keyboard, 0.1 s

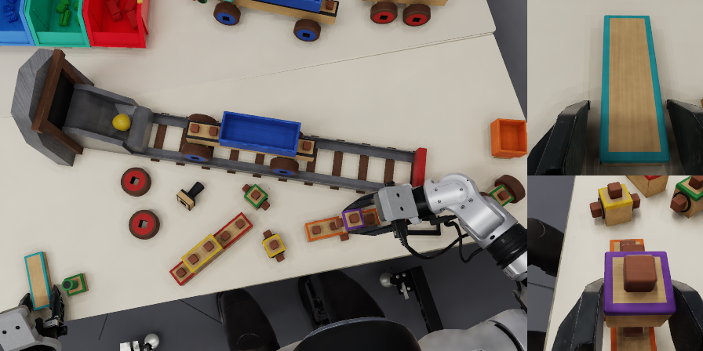R 146 745 103, -85 49 -18, -20 1 98, 31. L -382 811 -17, -26 50 83, 95 -1 30, 43. Camera 822, 0 97 23, 100 0 0

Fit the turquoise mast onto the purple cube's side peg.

R> x31
